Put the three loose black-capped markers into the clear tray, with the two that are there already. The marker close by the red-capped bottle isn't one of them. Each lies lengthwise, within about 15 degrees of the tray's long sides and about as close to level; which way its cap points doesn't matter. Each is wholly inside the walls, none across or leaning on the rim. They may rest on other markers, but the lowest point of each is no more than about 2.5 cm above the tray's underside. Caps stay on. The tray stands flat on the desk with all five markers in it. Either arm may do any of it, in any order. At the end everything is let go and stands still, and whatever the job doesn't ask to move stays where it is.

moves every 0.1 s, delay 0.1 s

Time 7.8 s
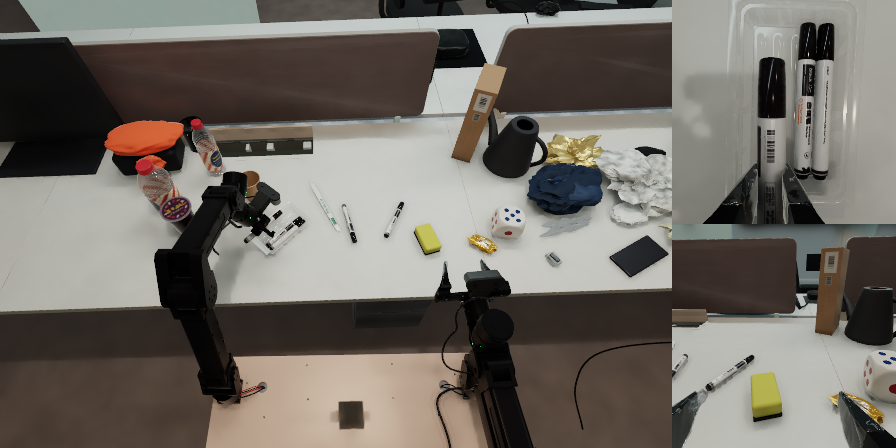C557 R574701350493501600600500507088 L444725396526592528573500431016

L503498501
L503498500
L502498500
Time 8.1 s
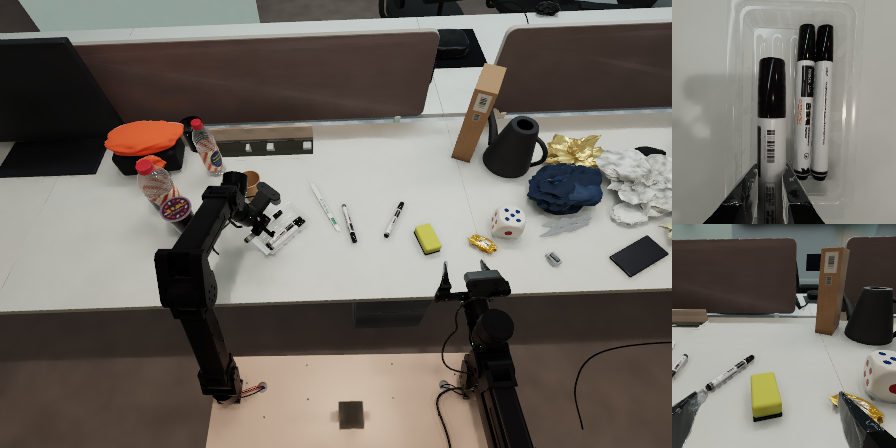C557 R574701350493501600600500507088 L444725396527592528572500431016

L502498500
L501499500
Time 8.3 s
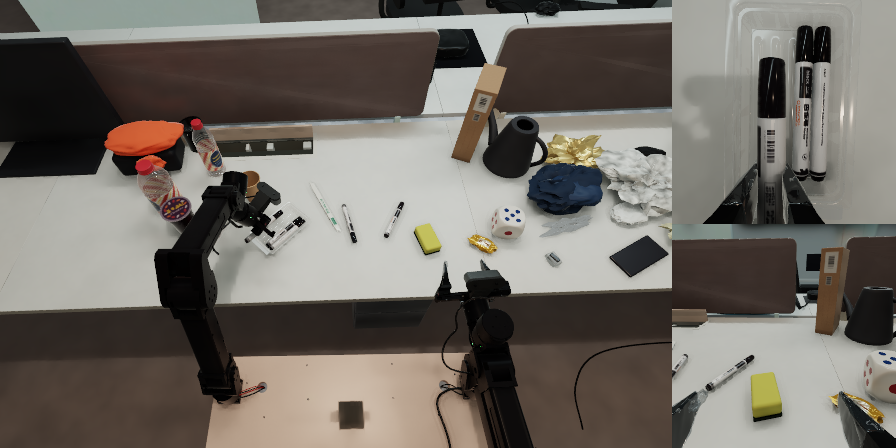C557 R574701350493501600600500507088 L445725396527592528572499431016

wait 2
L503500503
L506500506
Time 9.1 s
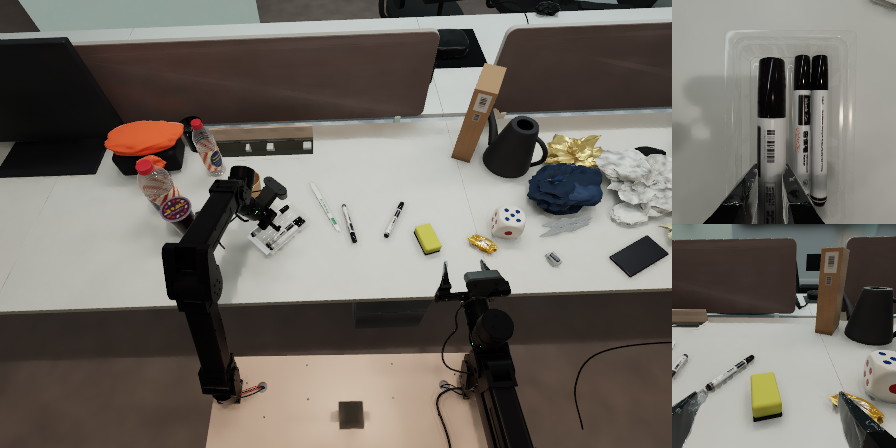C557 R574701350493501600600500507088 L451726402529592527570499429016

L508525511
L502526508
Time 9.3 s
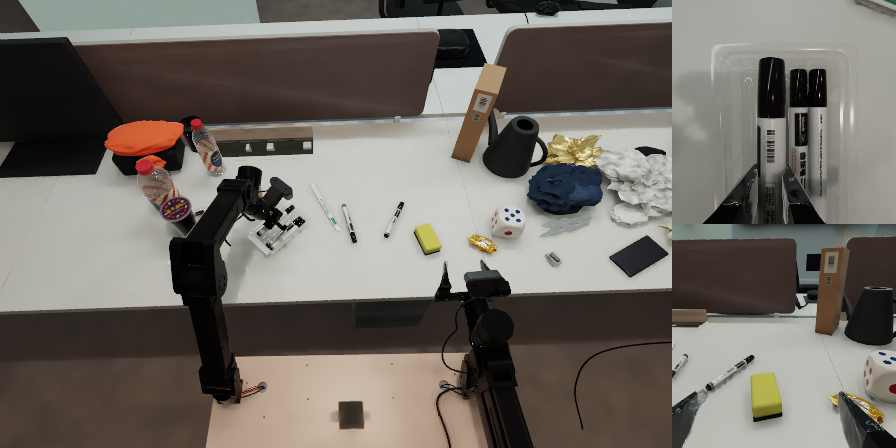C557 R574701350493501600600500507088 L453730404529592527570499428016

L498524504
L498521503
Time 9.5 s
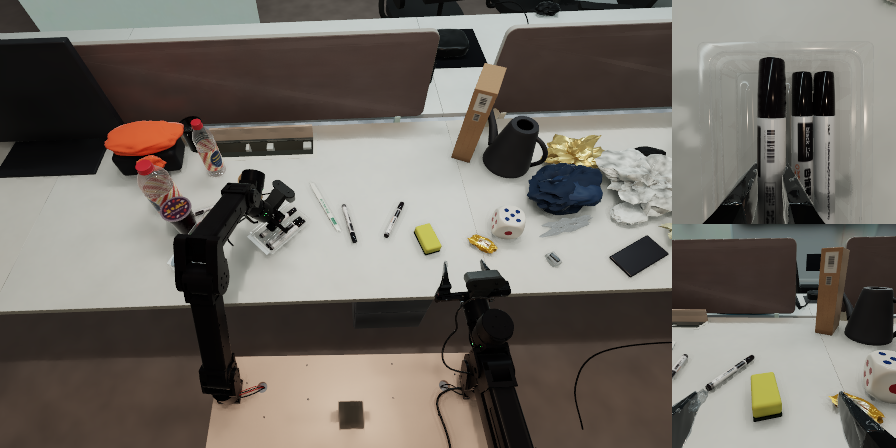C557 R574701350493501600600500507088 L453734404529592527570499428016

L498514503
L497510503
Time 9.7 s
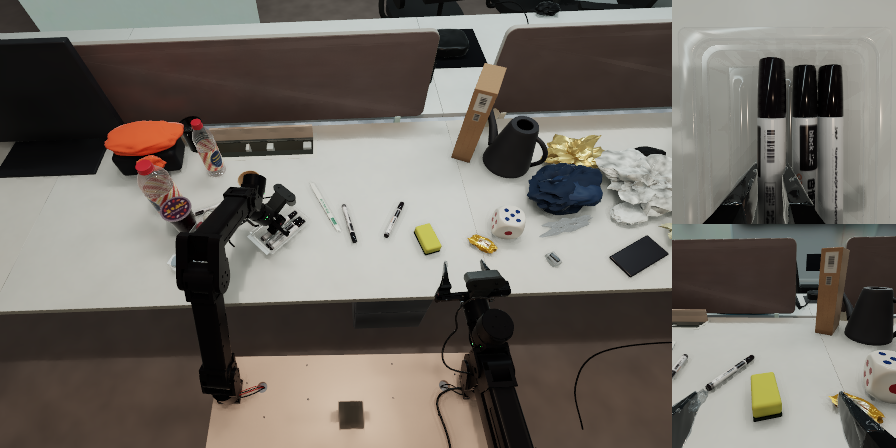C557 R574701350493501600600500507088 L453738404529592527570499428016

L497506502
L497504501
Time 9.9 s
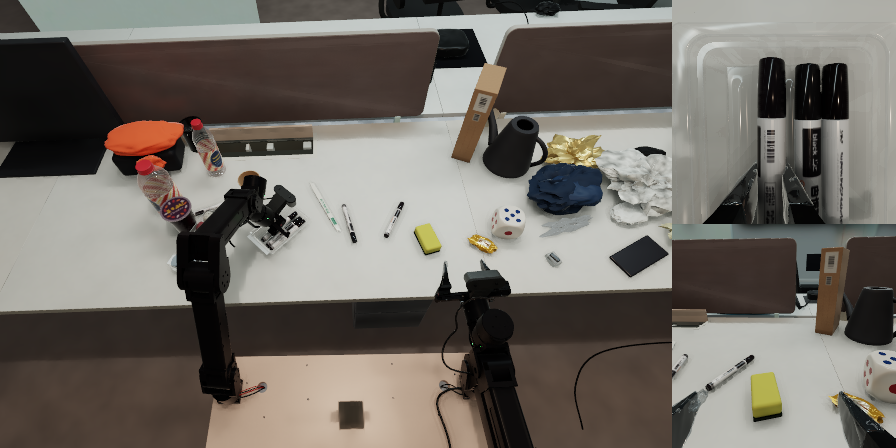C557 R574701350493501600600500507088 L453739405530592527570499428016

L498502501
L498501501
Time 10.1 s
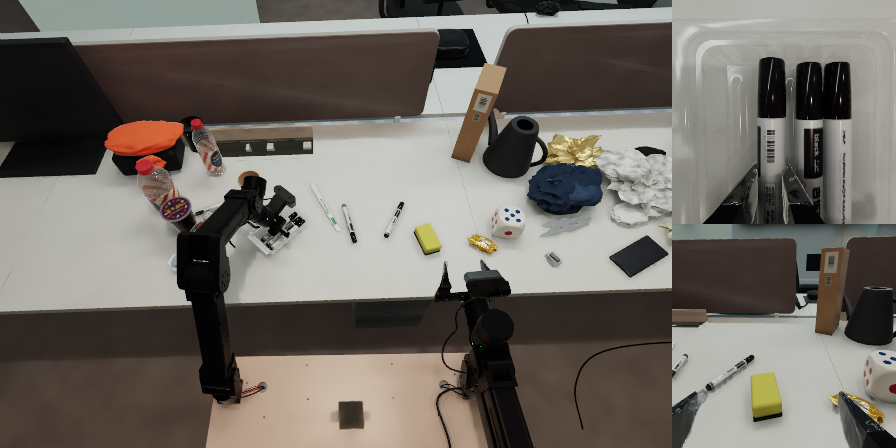C557 R574701350493501600600500507088 L453739405530592527570499428016

L498501501
L498501501
L498501501
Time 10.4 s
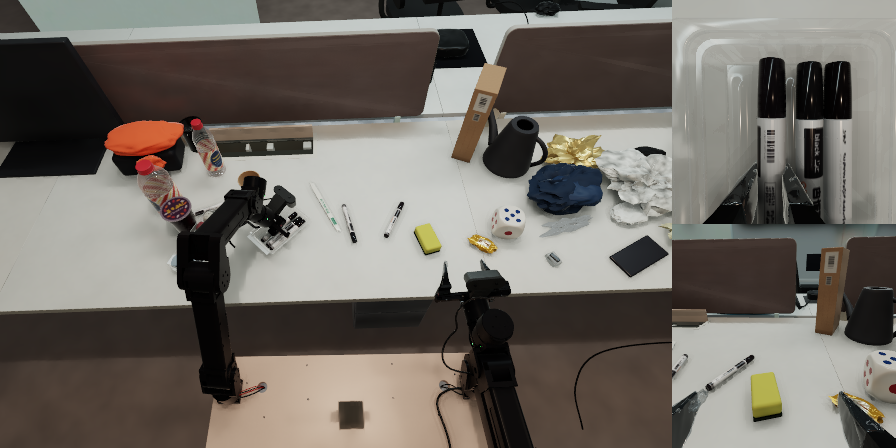C557 R574701350493501600600500507088 L453739405529592528570499429016

L498501501
hold
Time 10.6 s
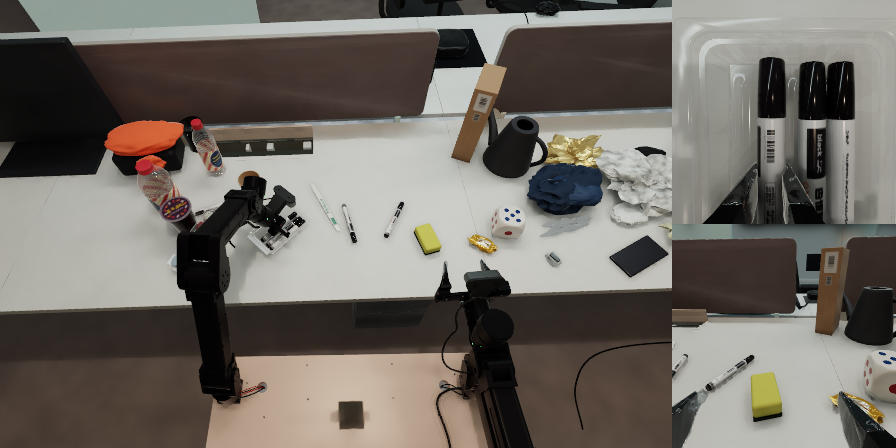C557 R574701350493501600600500507088 L453740405529592528570500429016

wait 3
L500500500500500500514
L500500500500500500507
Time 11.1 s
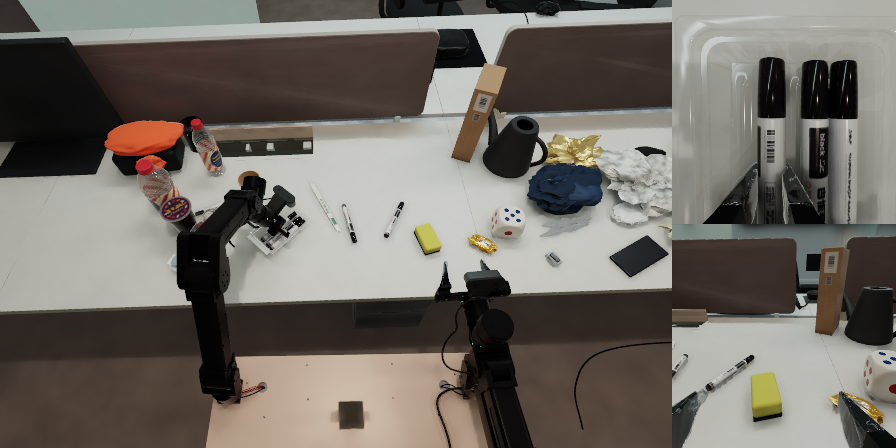C557 R574701350493501600600500507088 L453740405529592528570500429018

hold
hold
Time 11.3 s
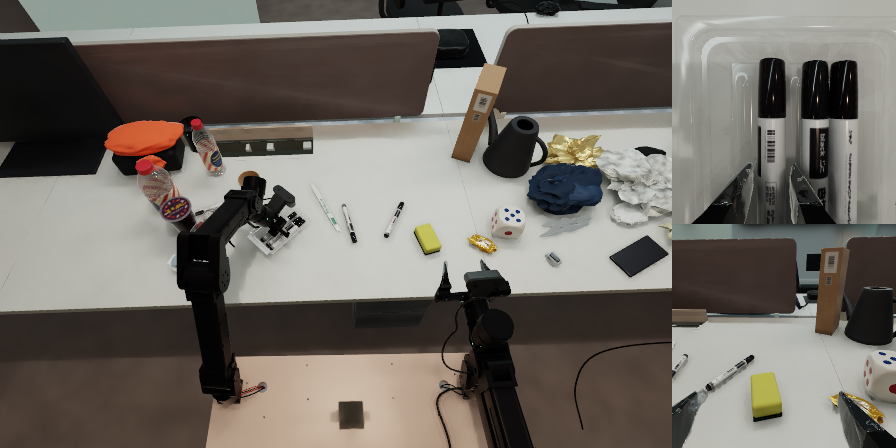C557 R574701350493501600600500507088 L453740405529592528570500429023

hold
hold
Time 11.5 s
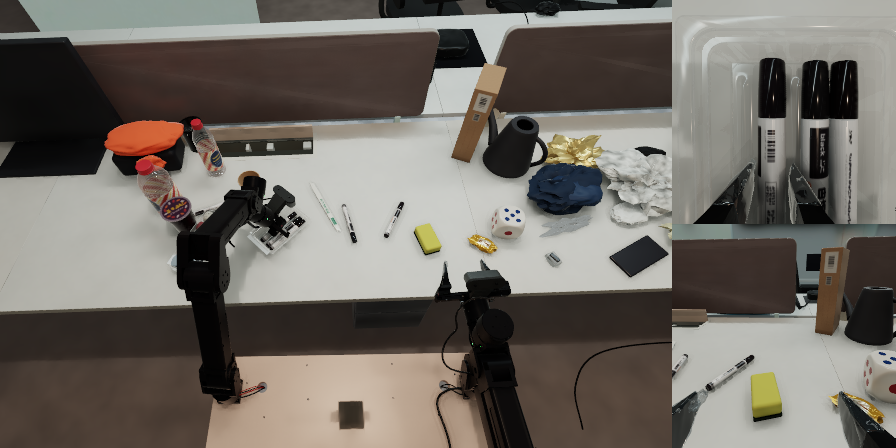C557 R574701350493501600600500507088 L453740405529592528570500429023

hold
L501492499
L501483499
L513467497500497500520
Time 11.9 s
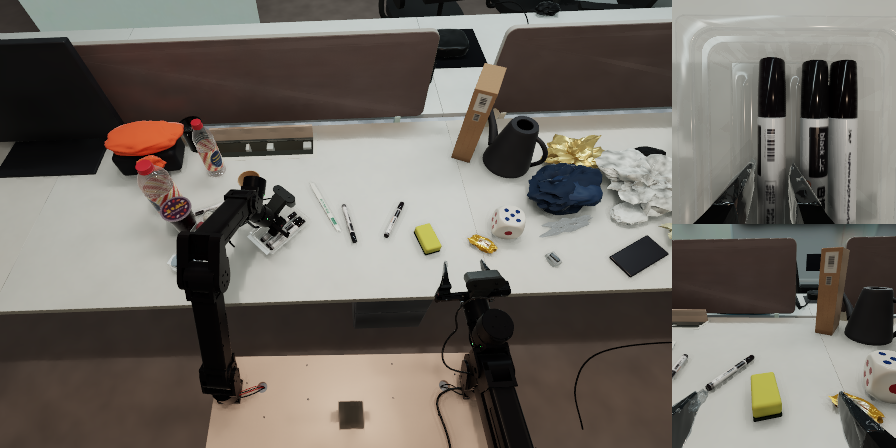C557 R574701350493501600600500507088 L453739405528592528571499429023

L524455495500495500520
L541461492502485498511
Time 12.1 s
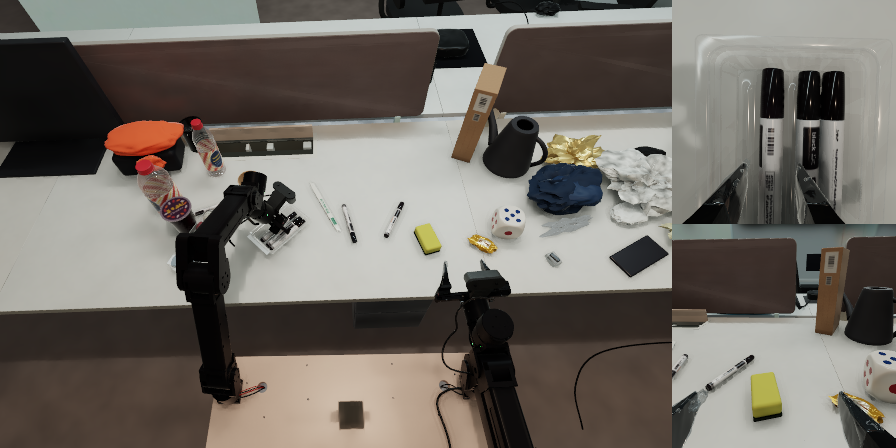C557 R574701350493501600600500507088 L455733405527592528572500431036

L549474489502475498500
L552486490502467498500
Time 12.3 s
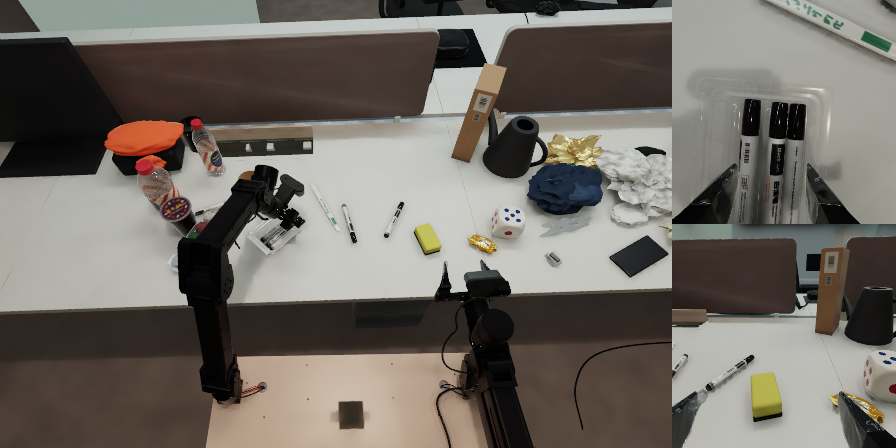C557 R574701350493501600600500507088 L463726404525591532578501438042

L552490492503464497500
L549492494504462497500
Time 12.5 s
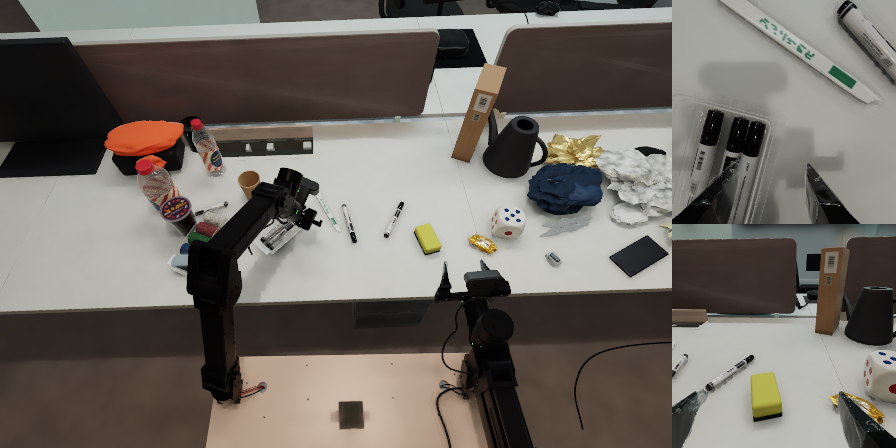C557 R574701350493501600600500507088 L475724401518591537589501454042

L549495496505462497500
L547500493503463498500
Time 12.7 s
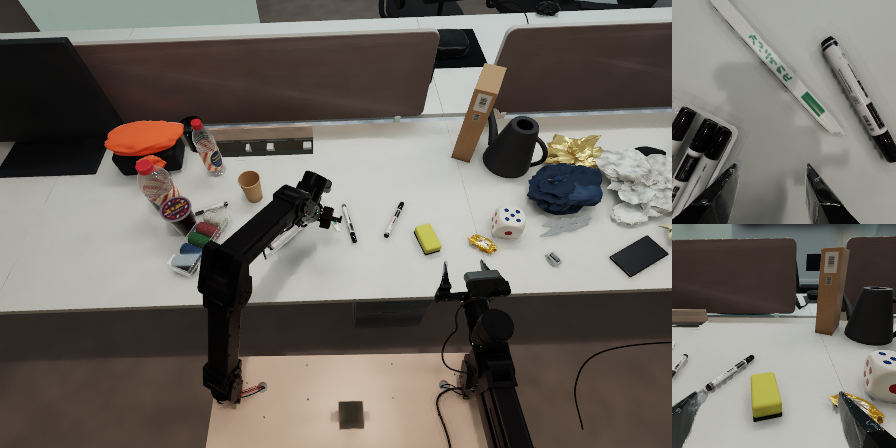C557 R574701350493501600600500507088 L485723400511589544597501474042

L544502492503463498500
L538503492502470499500
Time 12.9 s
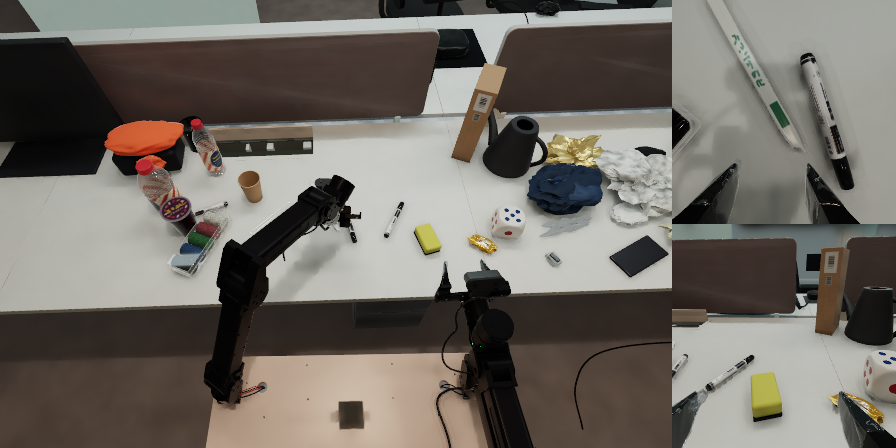C557 R574701350493501600600500507088 L498723399500588547600499501042

L532504492502477500500
L519504494501487501500
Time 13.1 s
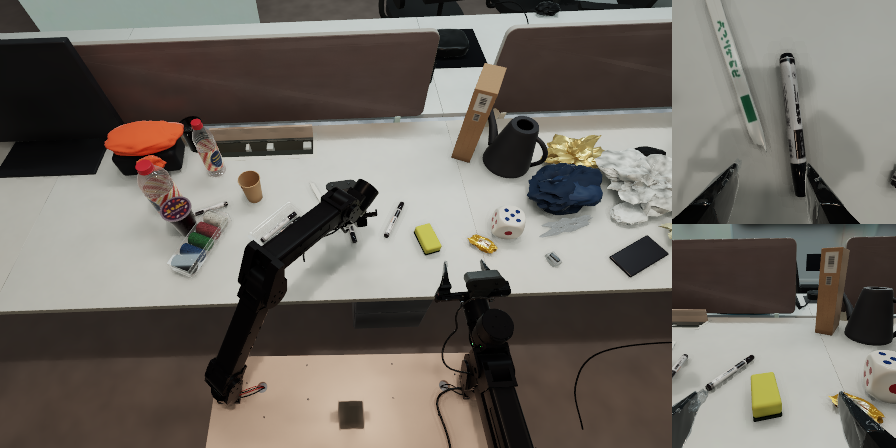C557 R574701350493501600600500507088 L505724398495588548599498512042

L510504496500493502500
L502501499501496502500
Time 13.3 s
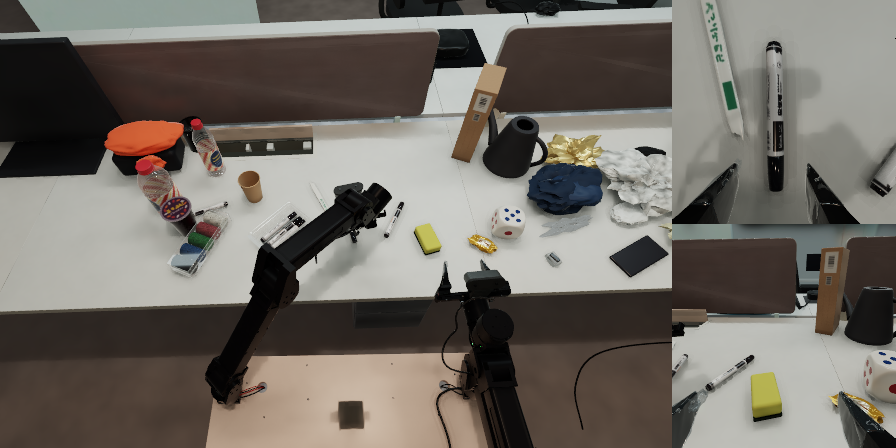C557 R574701350493501600600500507088 L510726396492588547598498520042

L497499500501498502500
L497498500
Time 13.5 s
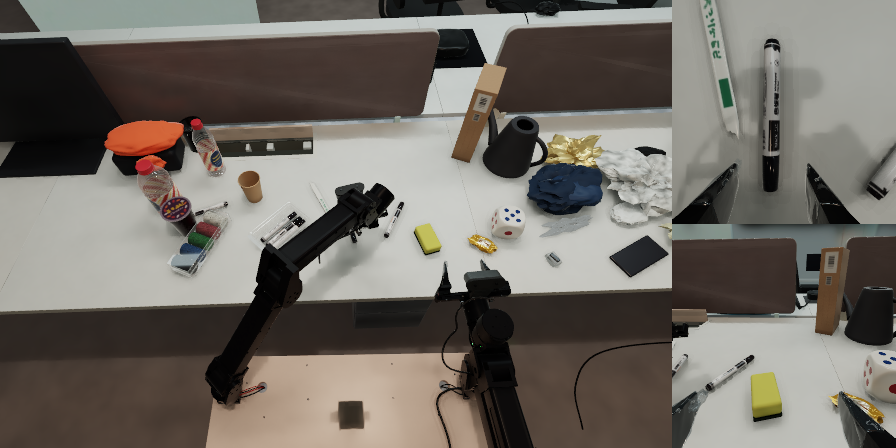C557 R574701350493501600600500507088 L510726396491588547598498521042

L498498500
L498498499
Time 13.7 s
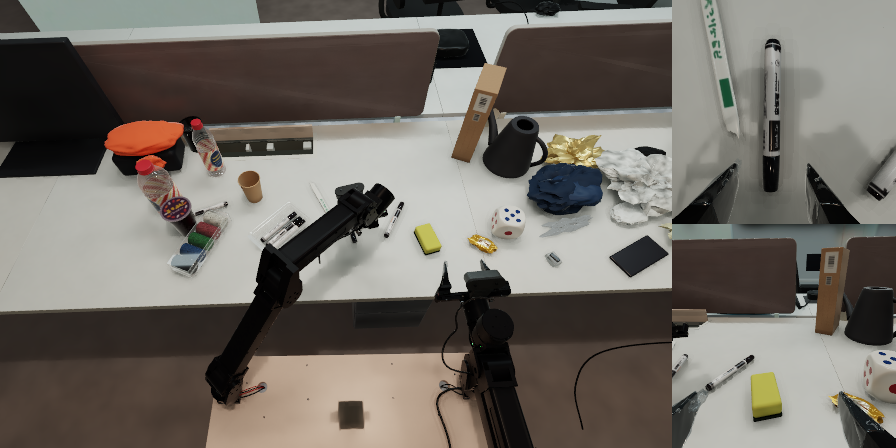C557 R574701350493501600600500507088 L510726396491588547598499521042

L497497500
L498498500
L499498500
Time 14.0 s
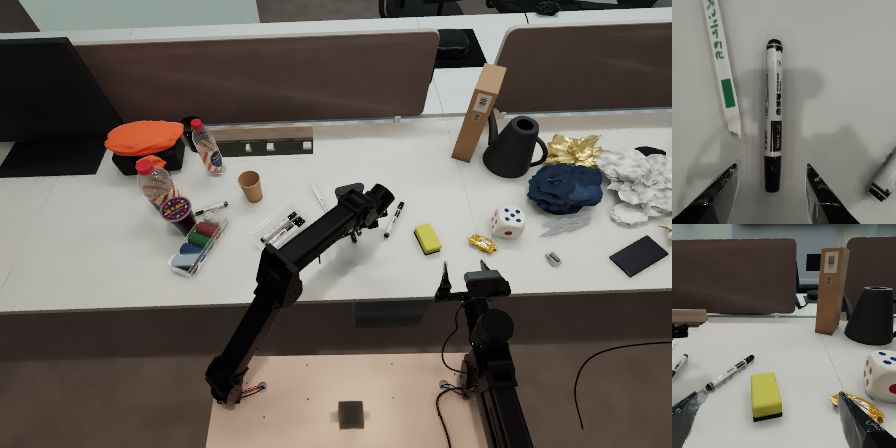C557 R574701350493501600600500507088 L509726396490588547598500521042

L499498500
hold
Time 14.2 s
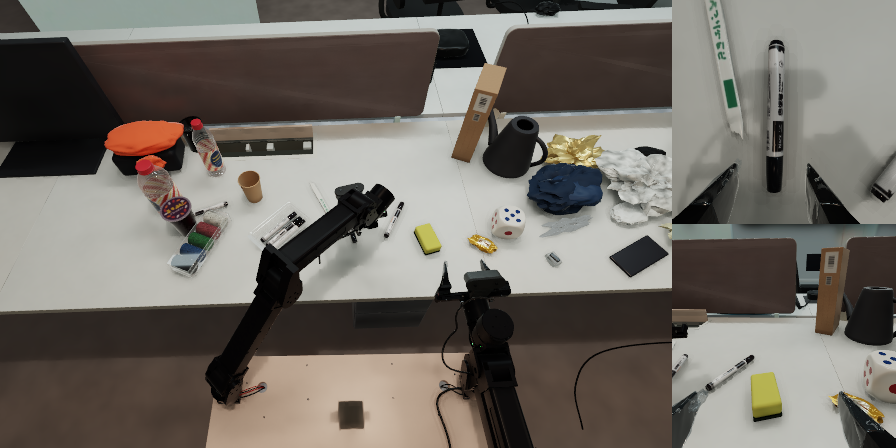C557 R574701350493501600600500507088 L509726396490587547598500521042

hold
L499500504500500500489
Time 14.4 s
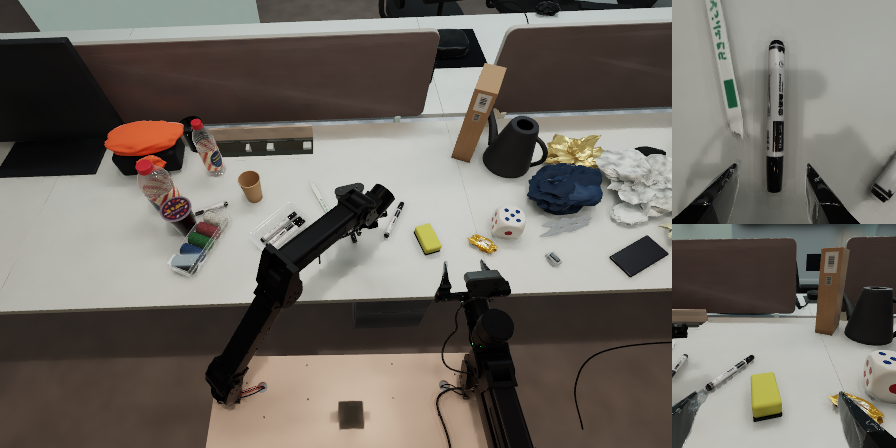C557 R574701350493501600600500507088 L509726396490587547598500521042

L498502509500500500489
L496509518500500500493
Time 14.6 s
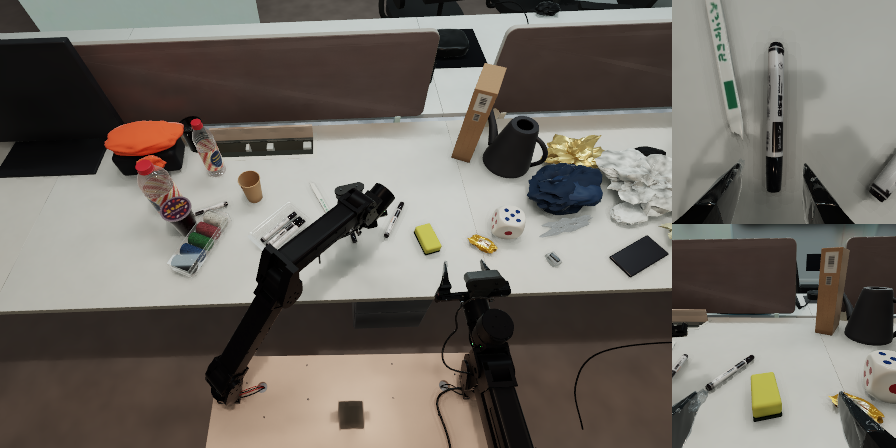C557 R574701350493501600600500507088 L509725398490587549598499522032

L493517524
L494526522
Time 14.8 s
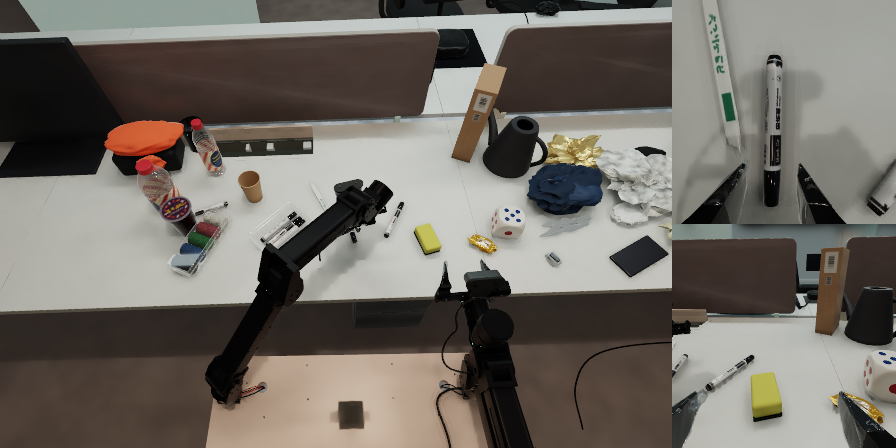C557 R574701350493501600600500507088 L508727401490587549598499522031

L496530518
L502529510
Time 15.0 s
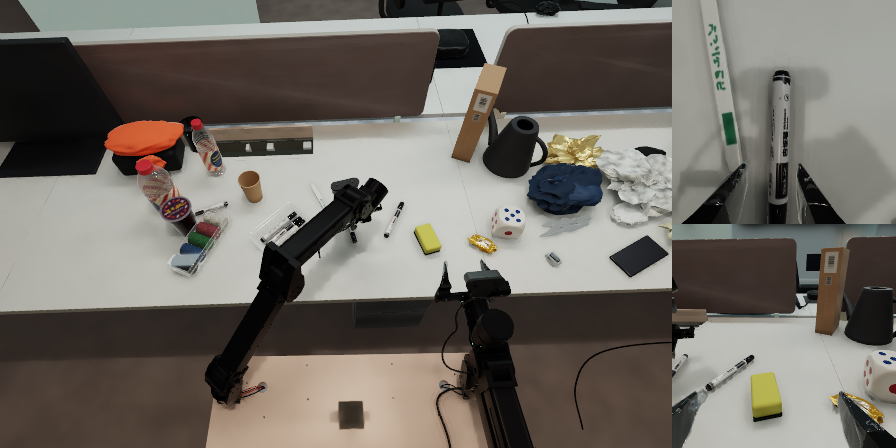C557 R574701350493501600600500507088 L506732406488587548597501523031

L504527504
L504520502
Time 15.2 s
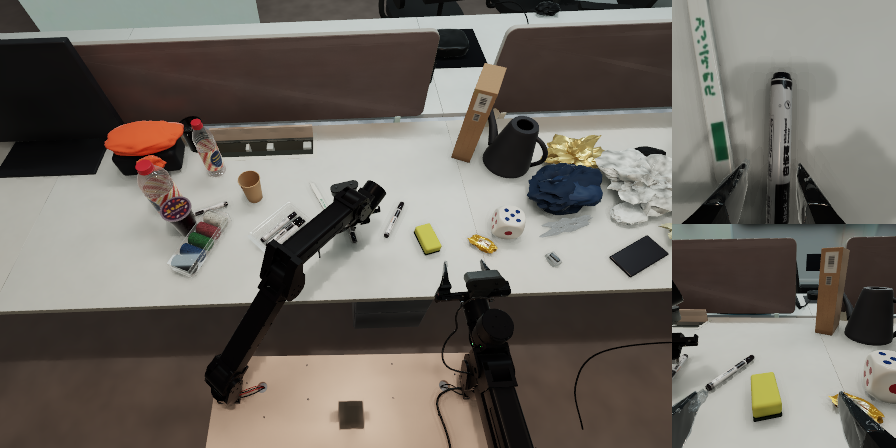C557 R574701350493501600600500507088 L506737406488587548597501523031

L503514502
L503508501
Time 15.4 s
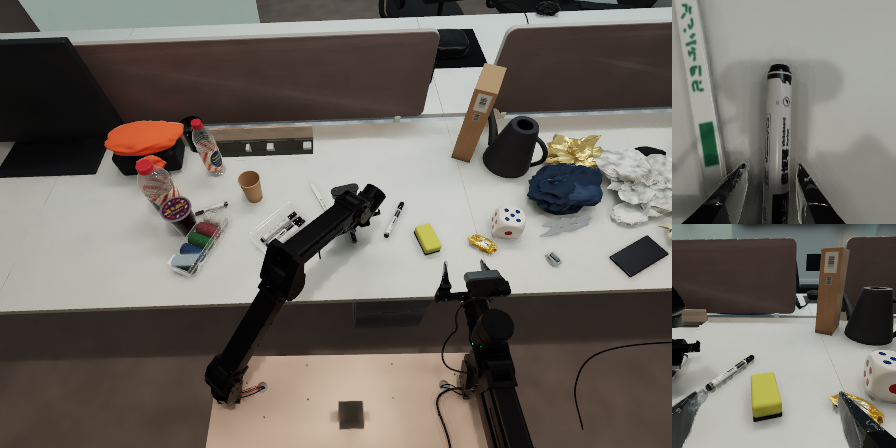C557 R574701350493501600600500507088 L506739407488587548597501522031

L502505500
L502504500
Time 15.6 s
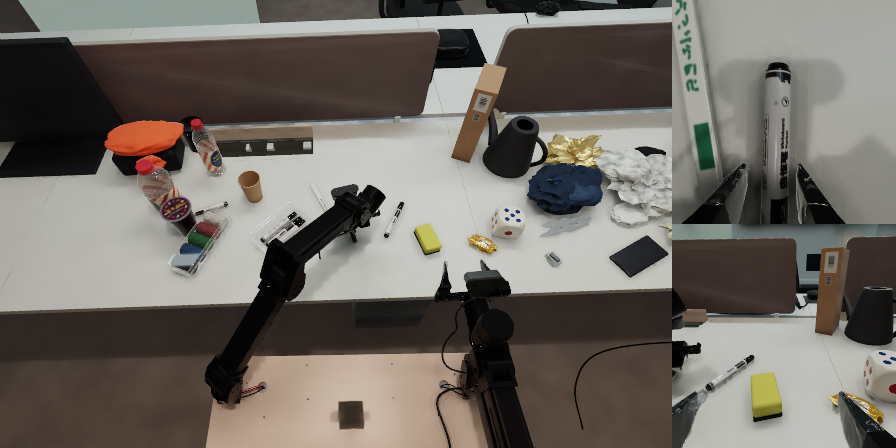C557 R574701350493501600600500507088 L506740407488587548597501522031

L502504500
L502503500
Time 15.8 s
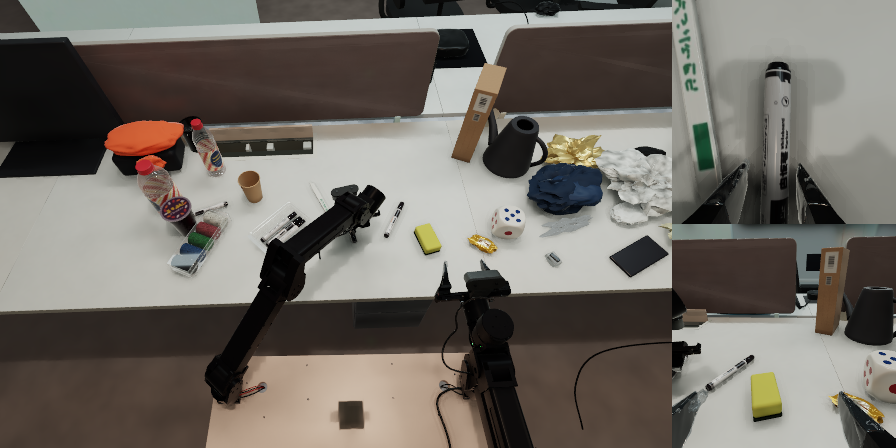C557 R574701350493501600600500507088 L506740407488587548597501522031

L502503500
L502503500
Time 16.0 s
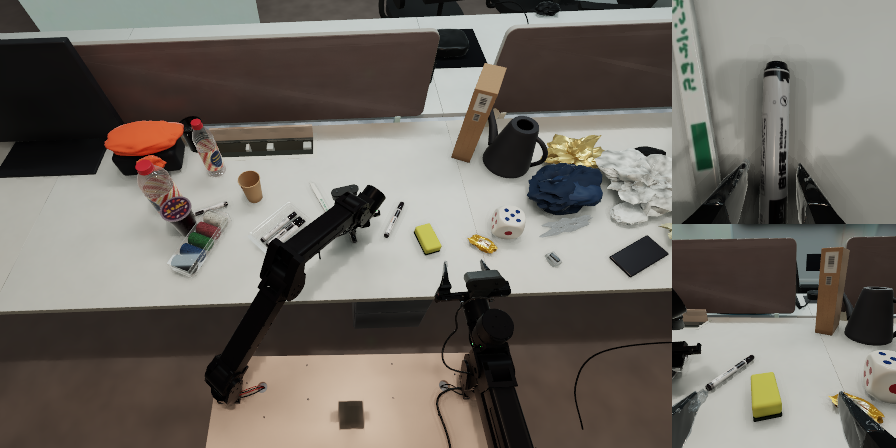C557 R574701350493501600600500507088 L506740407489587548598500522031

L501502500
hold
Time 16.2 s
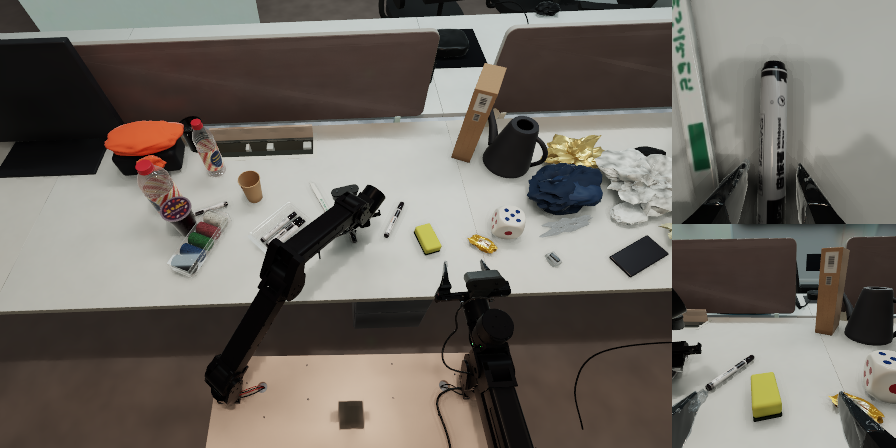C557 R574701350493501600600500507088 L507740407490587548598500522031

hold
hold
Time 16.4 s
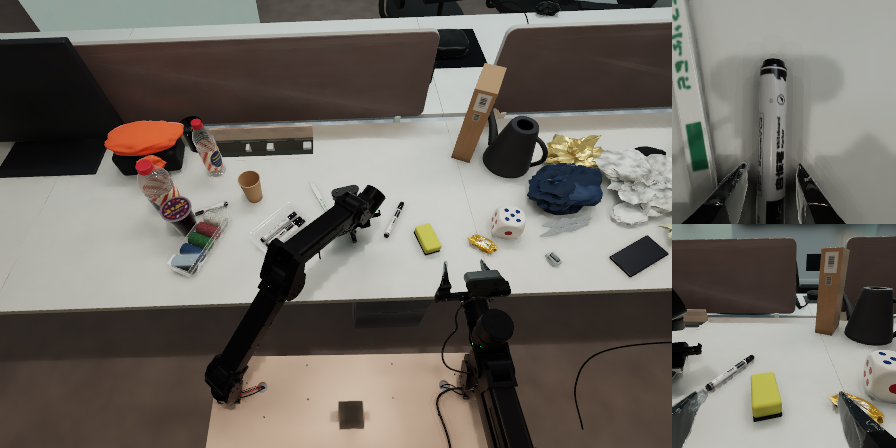C557 R574701350493501600600500507088 L507741407490587548598500522031

hold
L500500500500500500469
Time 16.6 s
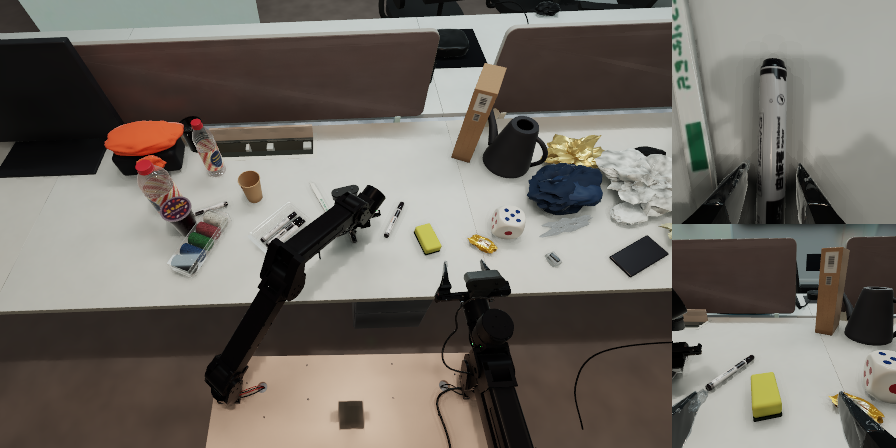C557 R574701350493501600600500507088 L507741407490587548598500522031

L499500500500500500469
L499500500500500501484
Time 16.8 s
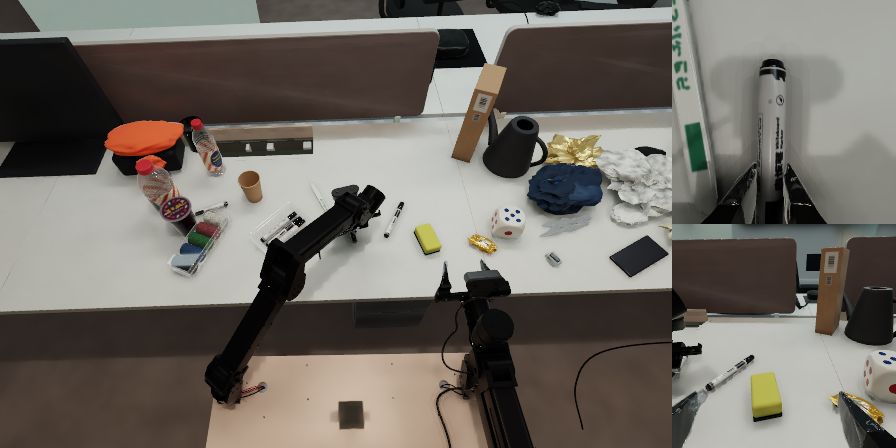C557 R574701350493501600600500507088 L507741407490587548598499522016

L499500500500500501486
L499500500500500501486
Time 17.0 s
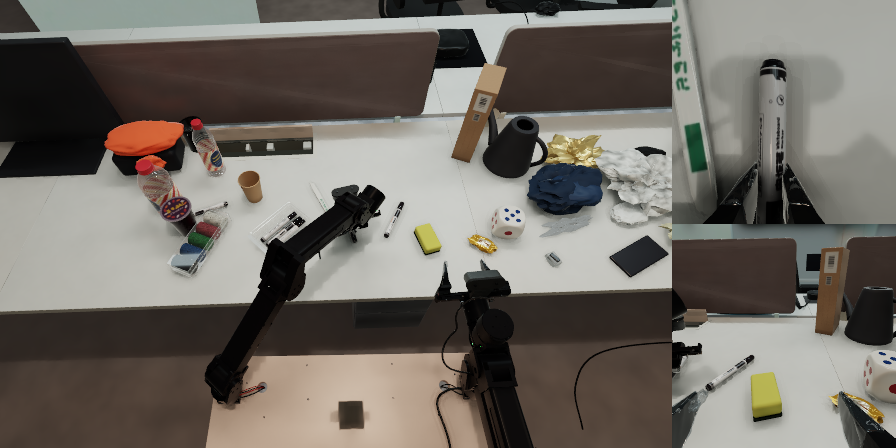C557 R574701350493501600600500507088 L507741407490587548598500521016

L499500500500500501485
L499491499
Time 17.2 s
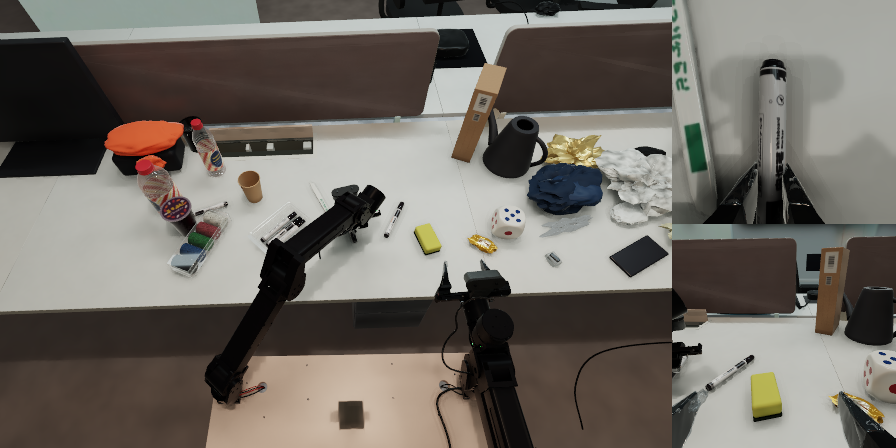C557 R574701350493501600600500507088 L507741407490587548598500521016

L498482499
L486467497501504500490
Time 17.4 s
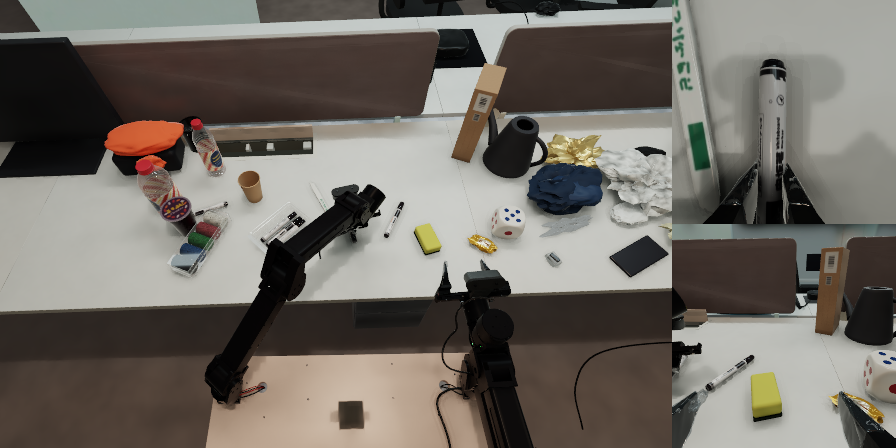C557 R574701350493501600600500507088 L507739407489588547598500521016

L475457495501507500490
L461459494502518499490
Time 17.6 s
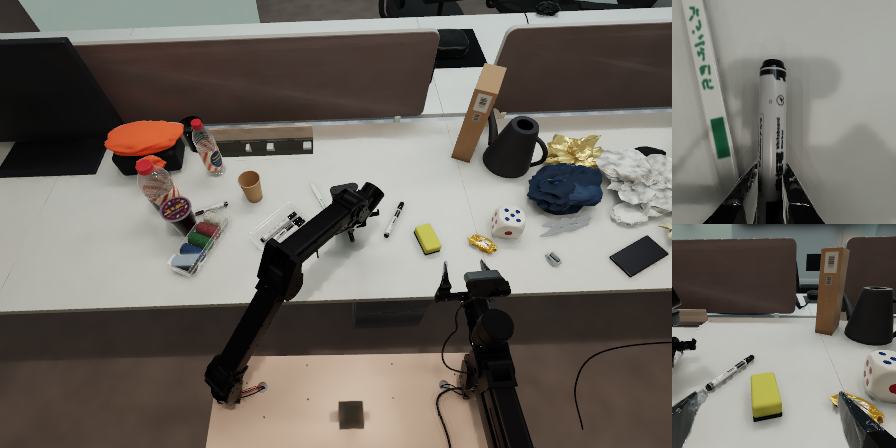C557 R574701350493501600600500507088 L502732404490588546599502517016

L452468495503527499490
L449482494502533499490
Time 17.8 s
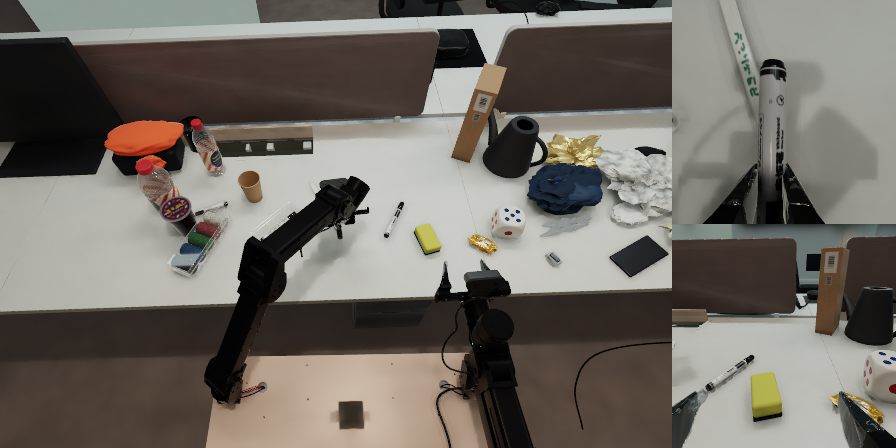C557 R574701350493501600600500507088 L494727403495588547600502507016

L450487495503535499490
L452491493503536498490
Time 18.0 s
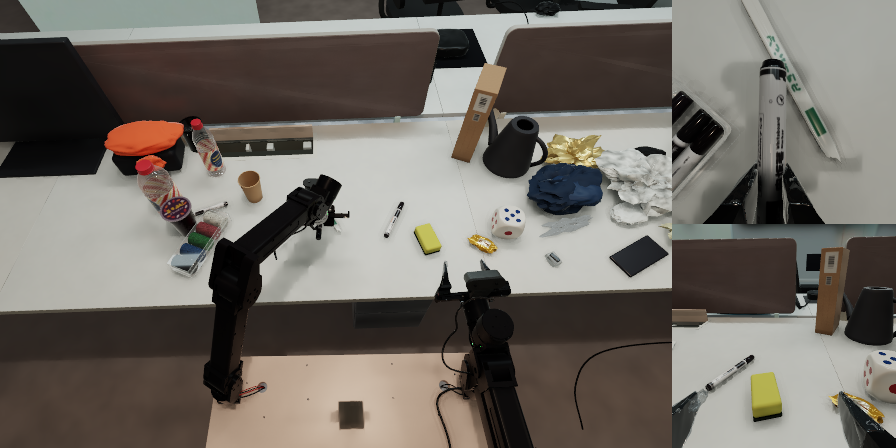C557 R574701350493501600600500507088 L479725400507589545599501483016

L452493492503537499490
L451496492503537499490
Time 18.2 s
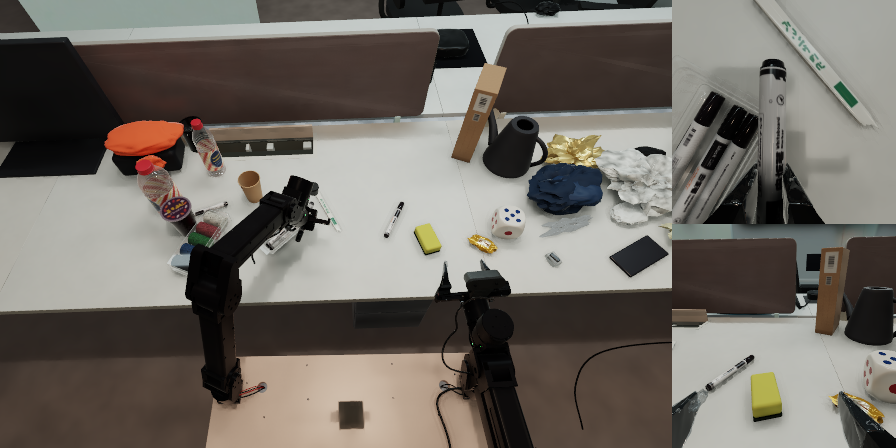C557 R574701350493501600600500507088 L471725399515589543595500468016

L452497490503536499490
L458499490503529499490
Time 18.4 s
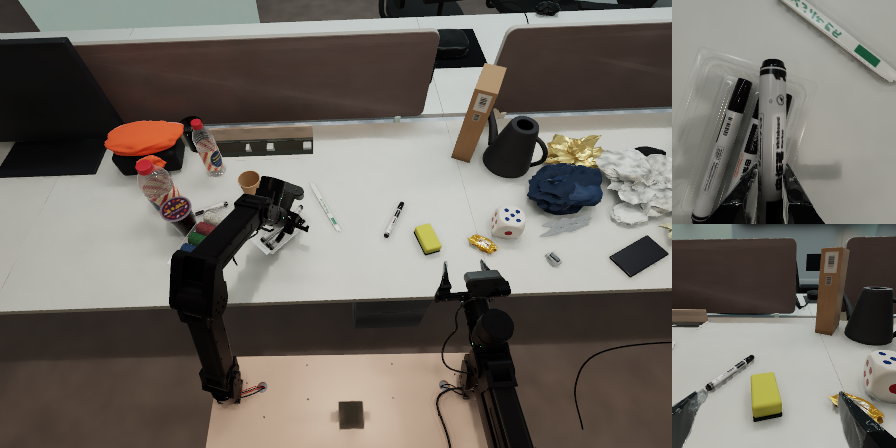C557 R574701350493501600600500507088 L458725397526589538583499445016

L464500489502522499490
L477501492502514499490
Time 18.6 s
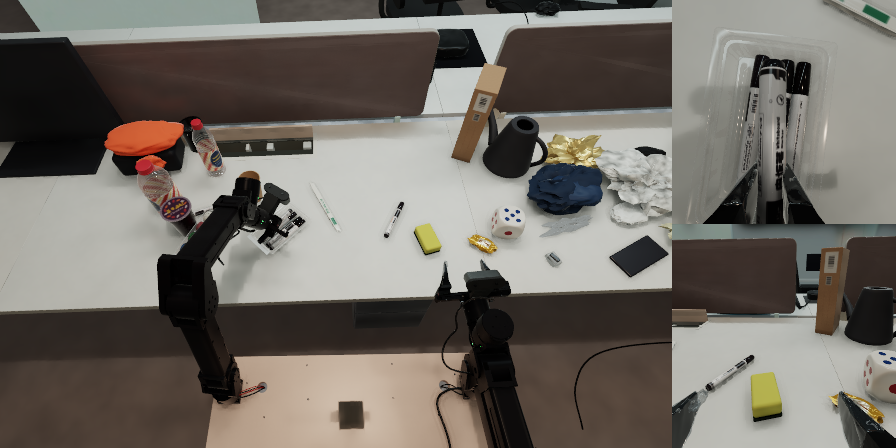C557 R574701350493501600600500507088 L451725396530588536577500436016

L486501495502507498490
L498499497501504498490
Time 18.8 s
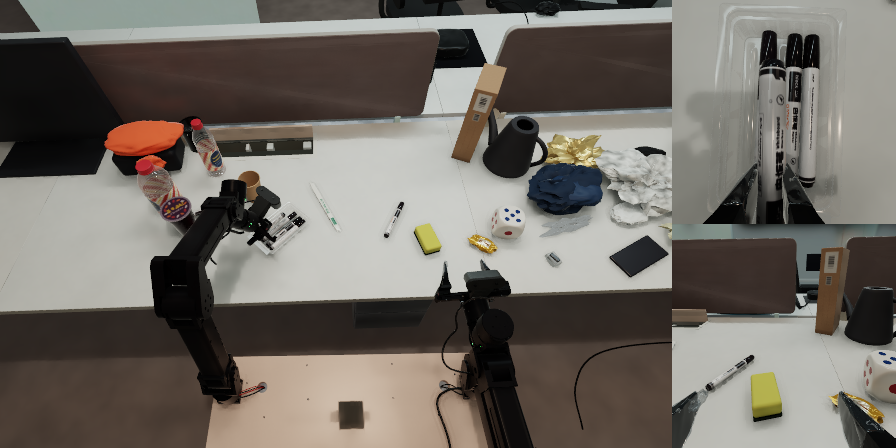C557 R574701350493501600600500507088 L446726394532589534573500432016

L503496500502503498490
L505495501502502498490
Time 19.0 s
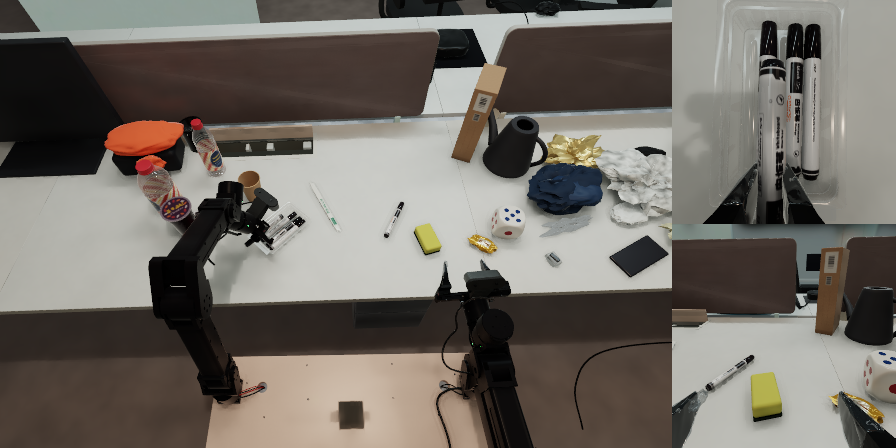C557 R574701350493501600600500507088 L445727393532589533572500431016

L505495501501501497490
L505495501501501497490
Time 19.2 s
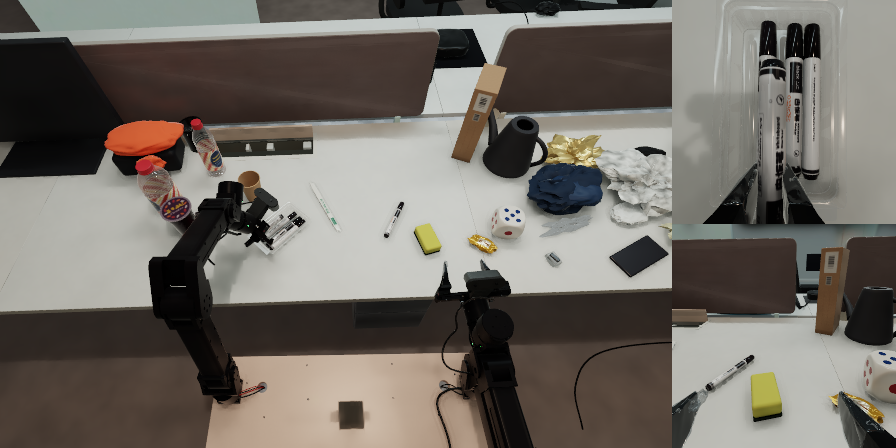C557 R574701350493501600600500507088 L445727393532589533572500430016

L505495501501501497490
L503496501
